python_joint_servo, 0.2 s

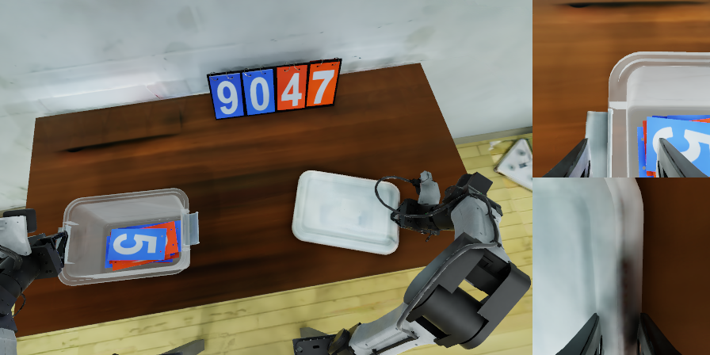R joints -45 113 73 -49 -23 -27, 293 -433 26, 28 27 -92, -26 -90 -34, 23. L joints 35 65 52 -39 25 25, 287 344 190, 70 -3 -71, 1 -100 5, 41. Camera 108 -72 853, 37 -4 -93, -10 -99 0
right.servo_j([-0.788, 1.973, 1.271, -0.862, -0.395, -0.473])
right.gripper.move(0.023)
left.servo_j([0.606, 1.132, 0.908, -0.681, 0.436, 0.432])
left.gripper.move(0.041)

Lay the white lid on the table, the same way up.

right.servo_j([-0.788, 1.980, 1.272, -0.873, -0.397, -0.476])
right.gripper.move(0.000)
left.servo_j([0.606, 1.131, 0.908, -0.680, 0.437, 0.432])
left.gripper.move(0.042)
